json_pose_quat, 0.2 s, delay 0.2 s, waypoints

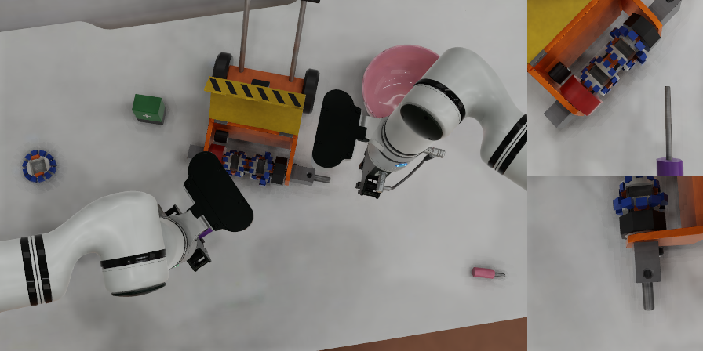R 364 -177 70, 3 7 -100, 94 -34 0, 24. L 309 87 96, 19 -8 -98, -90 -41 -15, 20. Camera 152 9 975, 25 -4 -97, -15 -99 0
{"right": {"position": [0.364, -0.177, 0.070], "rotation": [0.020, -0.819, -0.573, -0.031], "gripper": 0.024}, "left": {"position": [0.309, 0.087, 0.096], "rotation": [0.021, -0.833, 0.543, -0.102], "gripper": 0.020}}

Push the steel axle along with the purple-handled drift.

{"right": {"rotation": [0.017, -0.819, -0.572, -0.027]}, "left": {"position": [0.278, 0.050, 0.097], "rotation": [0.018, -0.870, 0.486, -0.087], "gripper": 0.000}}
